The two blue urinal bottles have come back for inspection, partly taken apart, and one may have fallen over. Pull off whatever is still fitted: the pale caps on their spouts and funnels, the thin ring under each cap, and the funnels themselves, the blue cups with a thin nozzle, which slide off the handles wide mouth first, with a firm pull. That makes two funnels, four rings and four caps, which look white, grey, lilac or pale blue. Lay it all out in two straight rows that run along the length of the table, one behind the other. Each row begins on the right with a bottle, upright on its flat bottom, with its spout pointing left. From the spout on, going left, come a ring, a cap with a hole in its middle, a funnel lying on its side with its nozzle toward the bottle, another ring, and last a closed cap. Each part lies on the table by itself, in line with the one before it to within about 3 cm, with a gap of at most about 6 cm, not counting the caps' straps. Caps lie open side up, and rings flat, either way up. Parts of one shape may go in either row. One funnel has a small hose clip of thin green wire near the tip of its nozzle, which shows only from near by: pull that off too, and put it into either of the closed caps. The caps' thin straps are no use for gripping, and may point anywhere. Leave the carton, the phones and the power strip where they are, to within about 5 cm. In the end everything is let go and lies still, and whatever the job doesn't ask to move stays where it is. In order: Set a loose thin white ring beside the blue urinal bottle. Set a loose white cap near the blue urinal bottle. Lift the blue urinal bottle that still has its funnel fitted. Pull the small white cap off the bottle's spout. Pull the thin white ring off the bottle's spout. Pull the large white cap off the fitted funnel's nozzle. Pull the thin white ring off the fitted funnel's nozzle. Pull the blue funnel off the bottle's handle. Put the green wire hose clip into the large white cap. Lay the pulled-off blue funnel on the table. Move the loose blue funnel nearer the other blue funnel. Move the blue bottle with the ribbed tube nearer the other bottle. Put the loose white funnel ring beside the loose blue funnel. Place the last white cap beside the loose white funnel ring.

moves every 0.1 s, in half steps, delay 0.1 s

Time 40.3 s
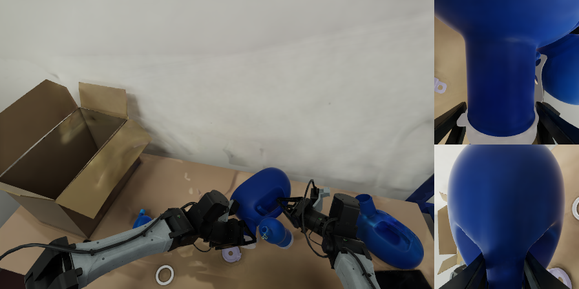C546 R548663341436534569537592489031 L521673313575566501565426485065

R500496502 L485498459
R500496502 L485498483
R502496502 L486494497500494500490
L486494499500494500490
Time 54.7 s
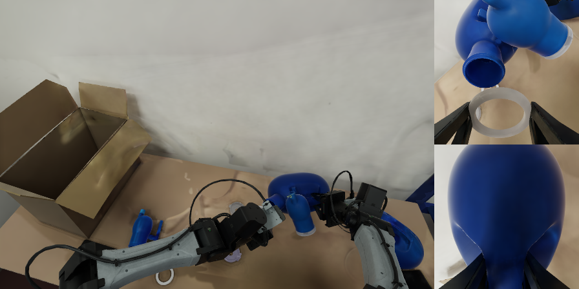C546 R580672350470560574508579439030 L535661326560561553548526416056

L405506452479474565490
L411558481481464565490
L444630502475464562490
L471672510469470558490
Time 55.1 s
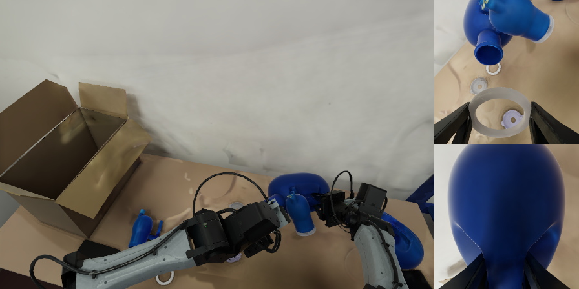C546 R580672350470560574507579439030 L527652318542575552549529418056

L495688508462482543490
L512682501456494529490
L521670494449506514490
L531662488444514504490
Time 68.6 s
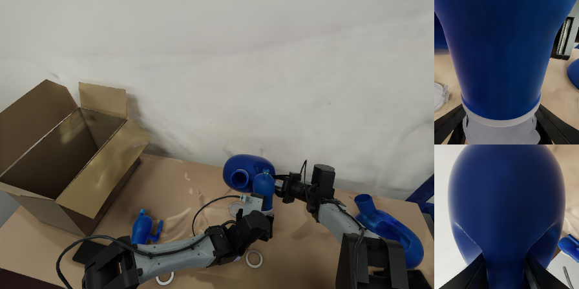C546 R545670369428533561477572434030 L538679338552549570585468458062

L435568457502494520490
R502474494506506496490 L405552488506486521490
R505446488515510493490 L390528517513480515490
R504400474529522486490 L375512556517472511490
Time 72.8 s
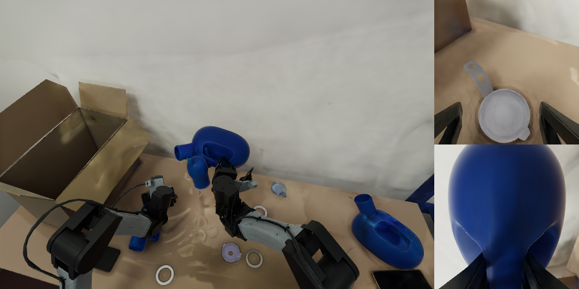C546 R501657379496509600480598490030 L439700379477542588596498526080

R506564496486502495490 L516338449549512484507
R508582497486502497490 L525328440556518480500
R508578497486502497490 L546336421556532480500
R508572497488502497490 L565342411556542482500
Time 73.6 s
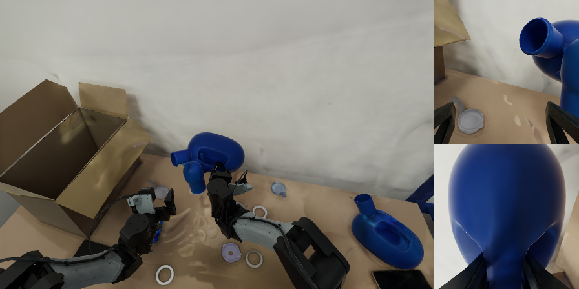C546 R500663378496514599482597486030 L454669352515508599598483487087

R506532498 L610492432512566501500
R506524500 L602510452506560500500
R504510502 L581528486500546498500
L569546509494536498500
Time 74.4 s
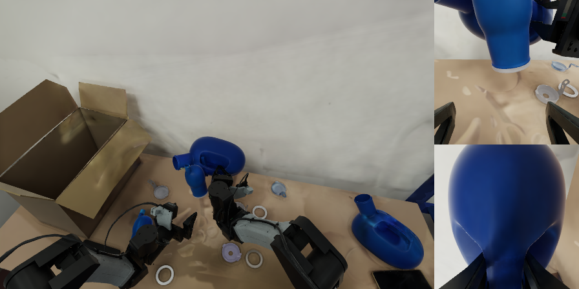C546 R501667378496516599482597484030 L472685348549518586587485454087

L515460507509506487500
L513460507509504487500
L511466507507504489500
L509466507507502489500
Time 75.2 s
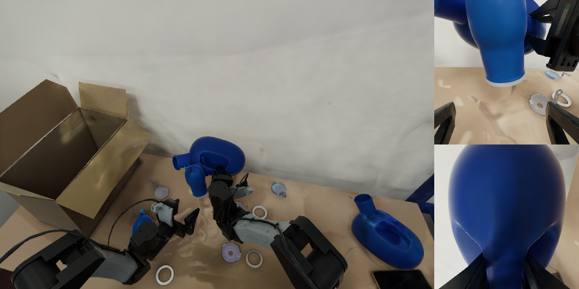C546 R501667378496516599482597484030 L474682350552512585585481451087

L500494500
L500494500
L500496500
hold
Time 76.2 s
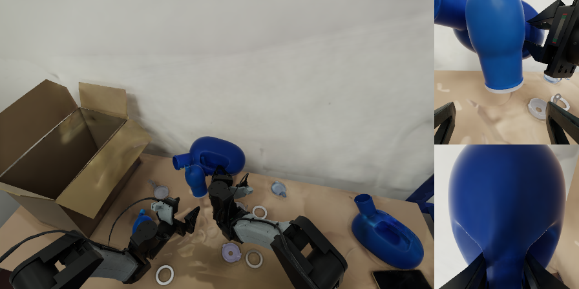C546 R501667378496516599482597484030 L476678352552508585584479450087

L544542554485504485500
L536542549487504489500
L531534545491504493500
L521528534492502497500
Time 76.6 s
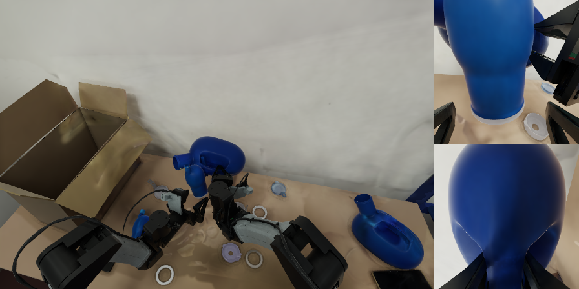C546 R501667378496516599482597484030 L482680360553507584582471451087

L516530525492502501500
L509536513492502503479
L506538504492502505479
L502538500492504505489
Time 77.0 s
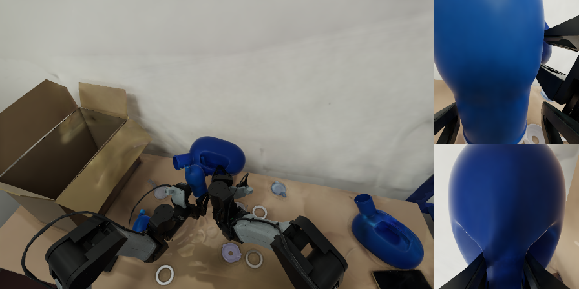C546 R501667378496516599482597484030 L484680364553506585582470451067

L502536498492504505500
L502536498492502505500
L500534500494502506500
L500530500494502504500
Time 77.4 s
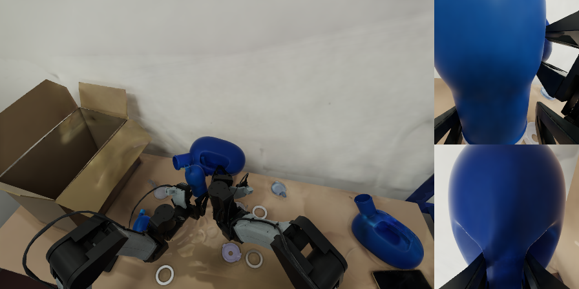C546 R501667378496516599482597484030 L485682364554508584582470451067

L500520500
L498508500498500502460
L498500500500500500460
L500498500500500500460
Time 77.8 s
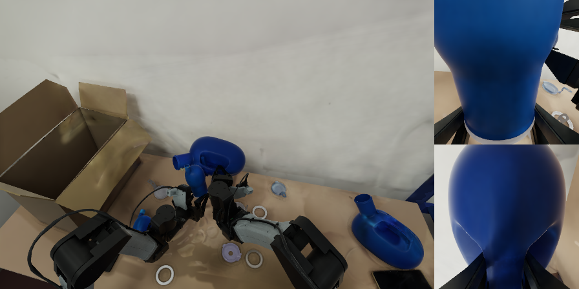C546 R501667378496516599482597484030 L485684364554510583582470451056

L500498500500500500460
L500500500500500500460
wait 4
L502516494
L505532490
L507546485
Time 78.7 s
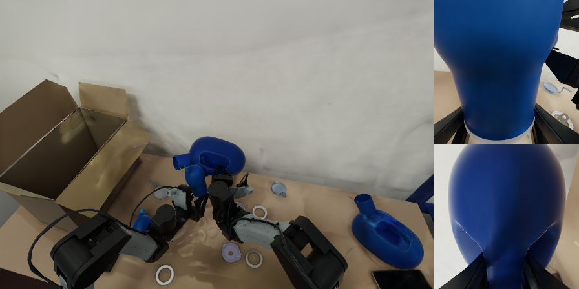C546 R502668378496516599482597483030 L485685364554510583582470451056

R500496500 L508556481
R500490502 L506544480
R500490502 L503530482
R500490502 L499518486
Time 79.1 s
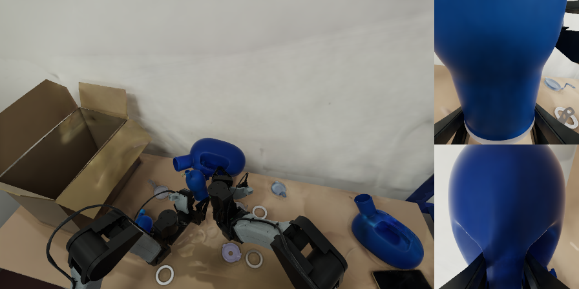C546 R502669378496518598484597482030 L486691363554510584582470451056

R500490502 L499510488
R500492500 L499512488
R500496500 L499512488
L501510490
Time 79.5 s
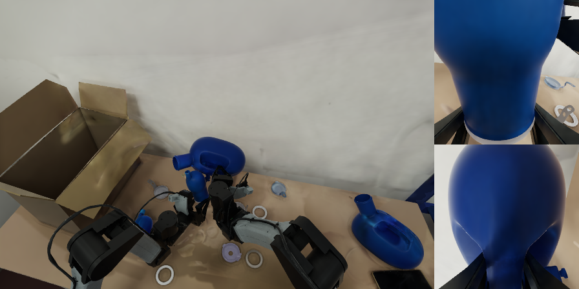C546 R501667378496516599482597484030 L485692362554510583582469451056

hold
R500506498 L500492502
R500506498 L498492502
R500506498 L500492502
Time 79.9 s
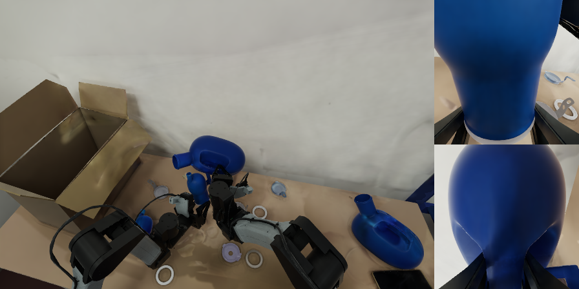C546 R501667378496515599481597485030 L486693361554512583582470451056

R502506500 L500492502
R502506498 L500494502
R500504498 L500496502
hold
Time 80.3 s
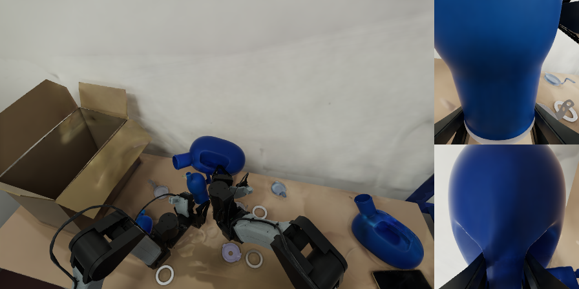C546 R501667378496516599482597484030 L486693361554511583582469451056

hold
hold
hold
hold
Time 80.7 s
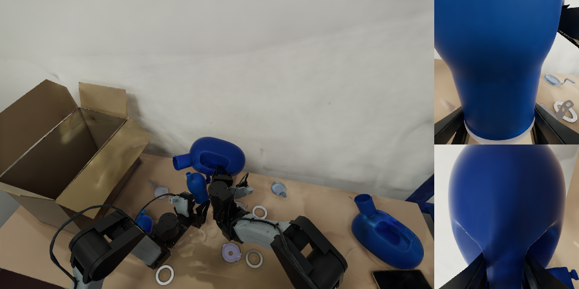C546 R501668378496516599483597483030 L486692361554511583582469451056

hold
R498482506
R497466510
R493446515
R490426521
R490424521
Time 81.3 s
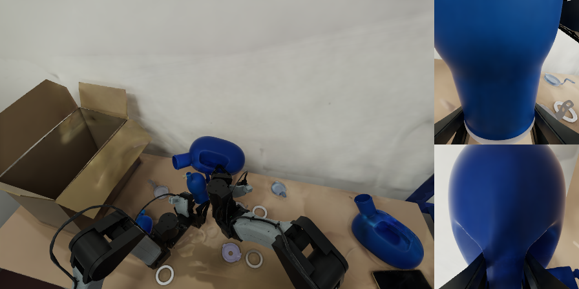C546 R501665379496518598484597482030 L486692361554511583582469451056

R494436520
R499464512
R503486508
R506494506
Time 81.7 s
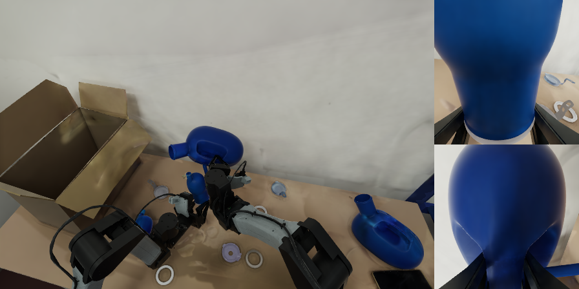C546 R499657381496516599482597483030 L486692361554511583582469451056

R504490506
R504486506
R504484506
R504484506
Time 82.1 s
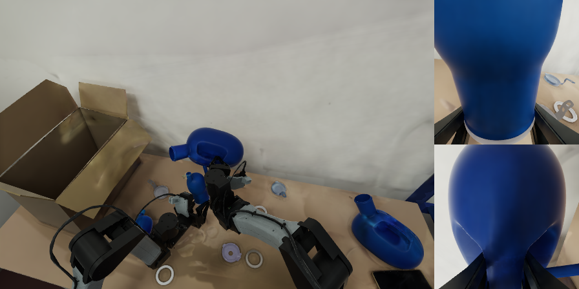C546 R499658381496517598483597482030 L486692361554511583582469451056

R502484506
R500488502
R498492500
hold
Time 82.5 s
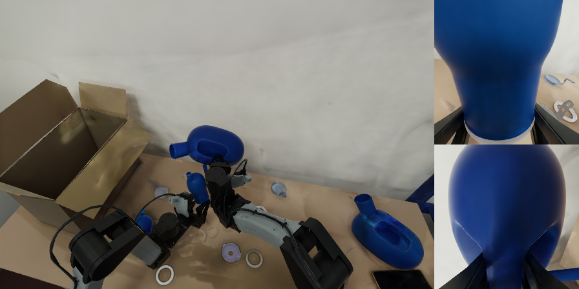C546 R500656382496516599482597483030 L486692361554511583582469451056

hold
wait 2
R490474495500498500490
R483448491502496500490
R474402476502490502490
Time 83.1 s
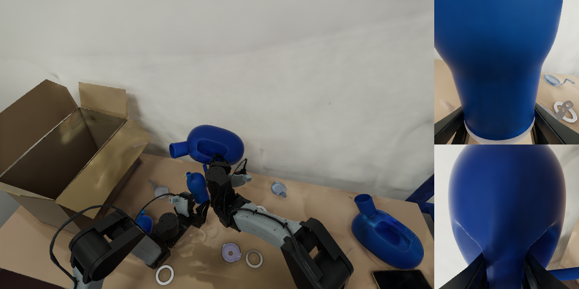C546 R499653382496516599482597483030 L486692361554510583582469451056

R469372465504486502490
R470356449500484500490
R475360440498482496490
R491380433491482489490
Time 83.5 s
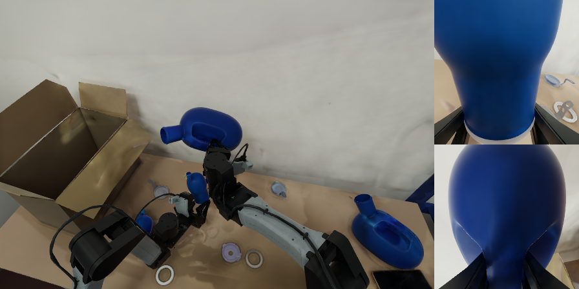C546 R497630377490510599478597488030 L486692361554510583582469451056

R504398428487482483490
R522416423482484476490
R535426418480484472490
R555448416477484466490
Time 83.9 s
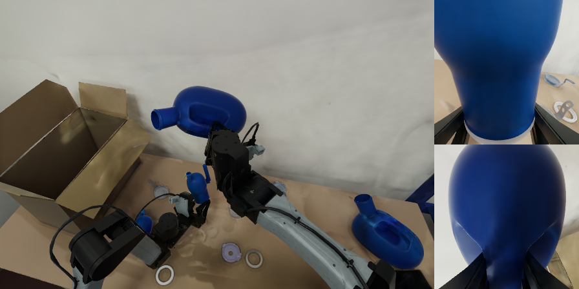C546 R499604366483509598479597488030 L486692361554510583582469451056

R569468417473486462490
R582506426465488455490
R591536439460492451490
R604580456450498444490
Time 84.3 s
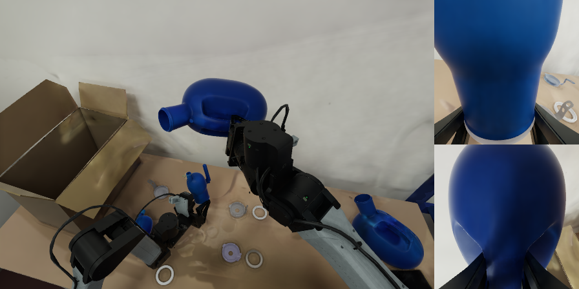C546 R512588352479516596489598482030 L486692361554510583582469451056

R609612466443500439490
R612642477434500441490
R614658481428502444490
R610666481426502452490
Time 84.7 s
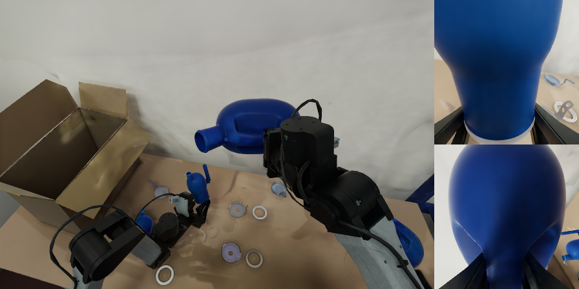C546 R535599346492544590512590457030 L486692361554510583582469451056

R604664480425502460490
R600666478424502470490
R598674476423504478490
R595678467423504488490
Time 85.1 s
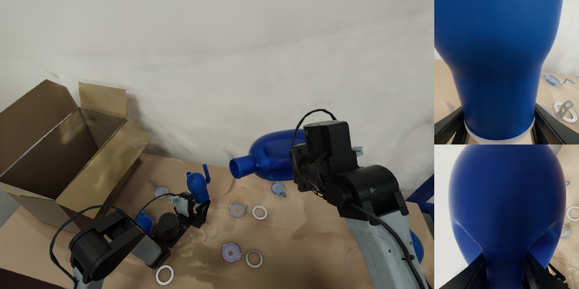C546 R553615344504566575518573435030 L486692361554510583582469451056

R592676459424506496490
R584666446427506506490
R579662436431508515490
R571658419434510525490
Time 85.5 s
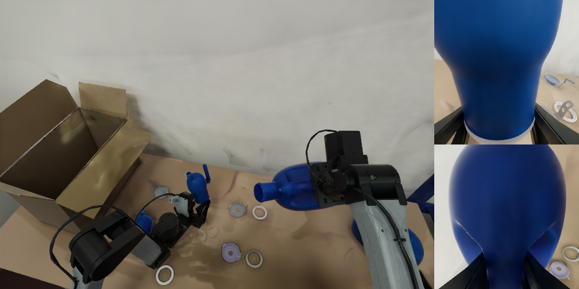C546 R571636338511586550512549414030 L486692361554510583582469451056

R562656407437512533490
R543650391445516542490
R527642382452518548490
R504630376464520553490
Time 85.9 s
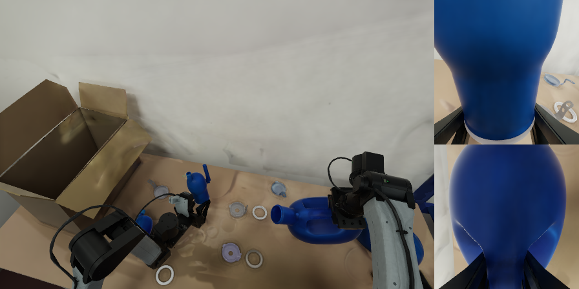C546 R584658325502597526493526404030 L486692361554510583582469451056

R488618379472522556490
R471604405482516549490
R463594431487510541490
R463588461492502531490
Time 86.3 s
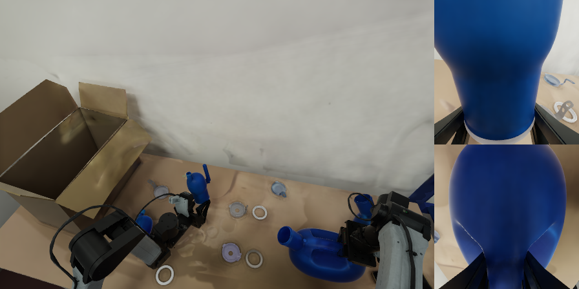C546 R587676307485597516474512404030 L486692361554510583582469451056

R468586477492500523490
R473572484493498517490
R475558486491498515490
R477540484491498515490
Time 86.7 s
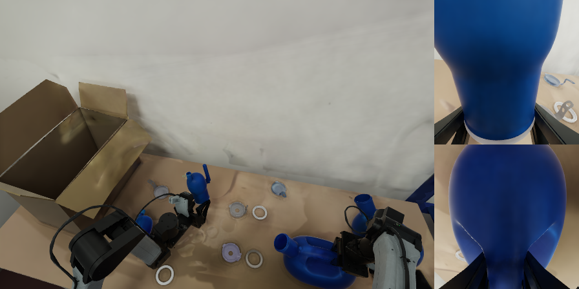C546 R586685307481597518473512405030 L486692361554510583582469451056

R475530480489498515490
R472526476487498517490
R470526472484498519490
R468526469482500519490
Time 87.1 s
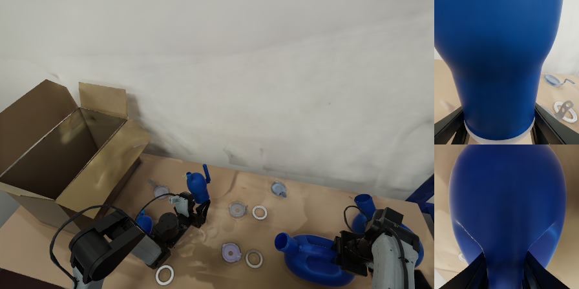C546 R588686308483596521474516405030 L486692361554510583582469451056

R466526469482500519490
R470522472484500519490
R478514478487500515490
R487506487491500509490
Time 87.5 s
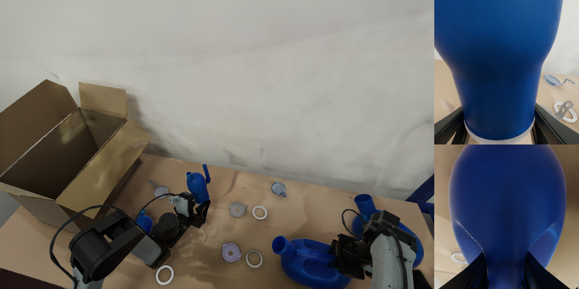C546 R584689305477596515473508404030 L486692361554510583582469451056

R492502493
R496500496
R496500498
hold
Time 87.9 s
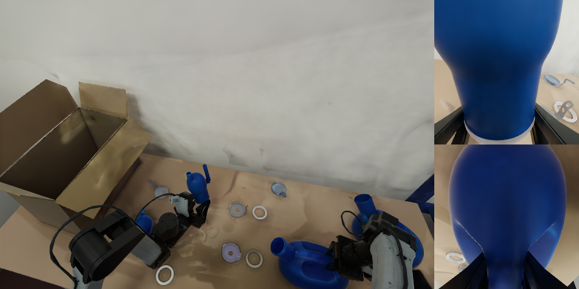C546 R583689304475596513473506404030 L486692361554510583582469451056

hold
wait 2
R502500502502500498522 L504500502498510502490
R502500500502500498522 L508502505496522504490
R502500500500500498520 L512502505491542507490
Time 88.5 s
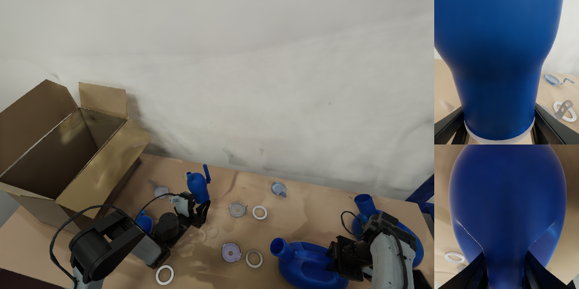C546 R583689304474596513473506404041 L486693362556511582581469450056

L514500505487556509490
R508474497 L518494497485572507490
R517448493 L525484486484582503490
R518420497504498496500 L526476474484586497490
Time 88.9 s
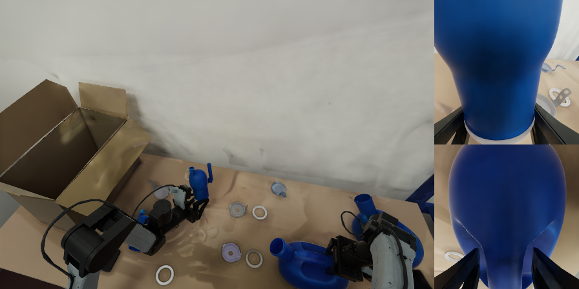C546 R583688304474596513473506404051 L485695366571519568569466436056

R522404502506494494500 L523476464485584493490
R503416516515484491540 L517482457487572493490
R488428531521476490540 L513490457487560493490
R465444563535464487523 L509504461488542497490
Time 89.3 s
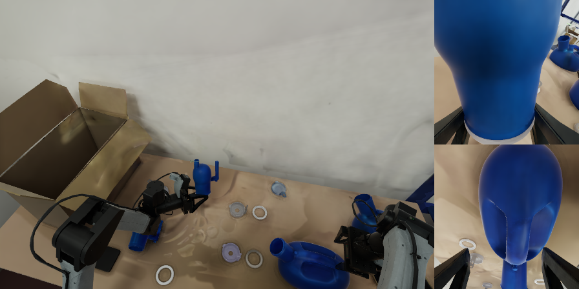C546 R586675307477596518475512404080 L487690366590518540544460419056

R452446595552454482500 L507512468490528499490
R444450624566448481500 L502514476494518502490
R443450642576446482500 L501512486496512502490
R436458651579444484500 L499508492500508502490
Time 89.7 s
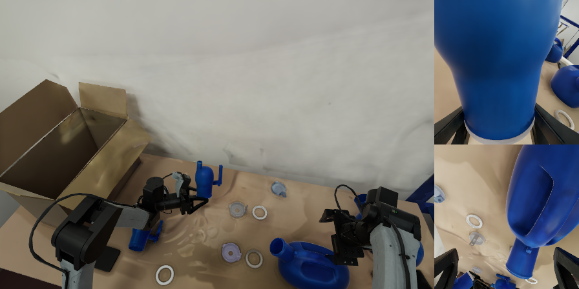C546 R575668320476591535503536407092 L488690362595519527532456416056

R430466655581442486500 L498506496
R418468652583440489500 L496506496
R412464652587438491500 L498504498
R402466645589438493500
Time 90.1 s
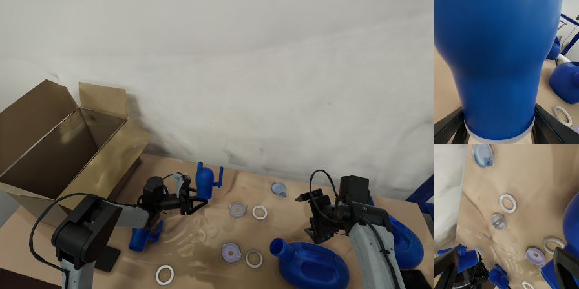C546 R561668339465577553530563428092 L488691362595519525531456416056

R397464638591436495500
R390462626595436495500
R385456615596436498500
R380454597600434498500
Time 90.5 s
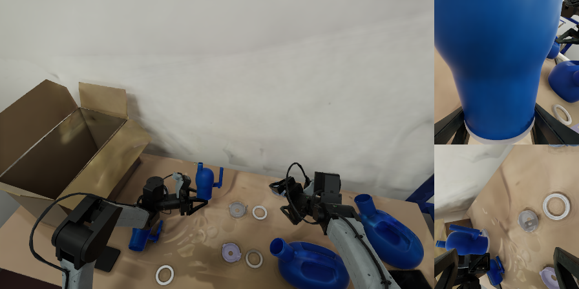C546 R544670354446558561547581464092 L488691362595519524530456415056

R379450585602434500500
R380450569604434500500
R381450555606436502500
R384456541606436504500
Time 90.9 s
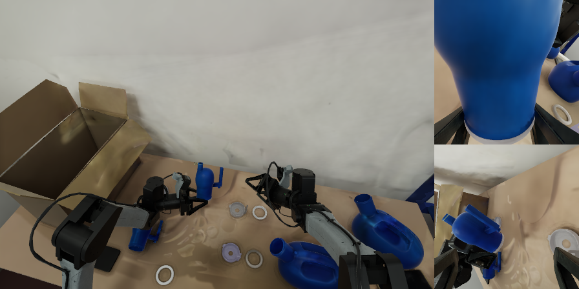C546 R528672363428538558550587504092 L488691362595519524530456415056

R389460529608436505500
R398470520606438504500
R404472517608440506500
R425464514598450508500
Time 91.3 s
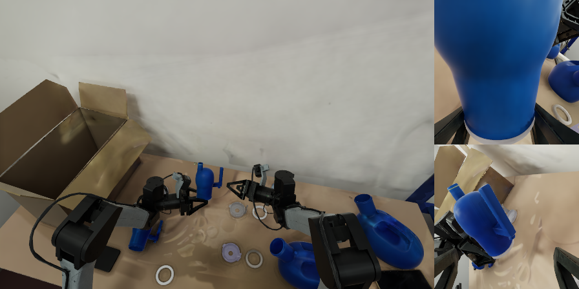C546 R511678366411518543539579547092 L488691362595519524530456415056

R443462510588460507500
R468456501566474507500
R482456503550484506500
R490462501536492505500
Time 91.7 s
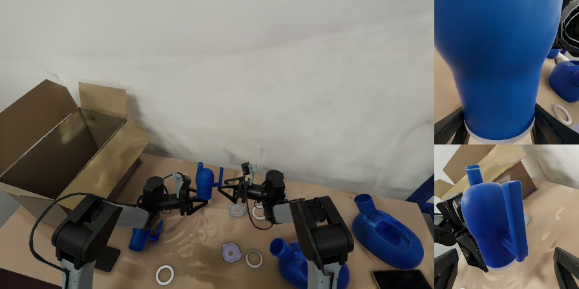C546 R503677368404505528525561575092 L488691362595519524530456415056

R492470503526496502500
R494478506522498502500
R494482506518498501500
R496484506516498501500
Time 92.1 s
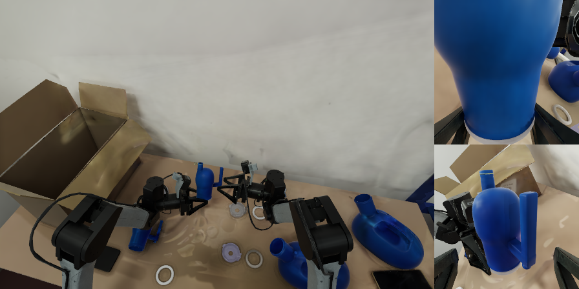C546 R503675368404502527523555580092 L488691362595519524530456415056

R498490504510500501500
R500496502
hold
hold
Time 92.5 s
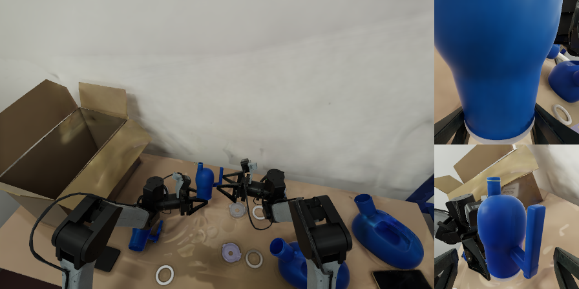C546 R502673368404500526523551583092 L488691362595519524530456415056

hold
hold
R480500504500492502500
R459498511502482504500
R441496513502476506500
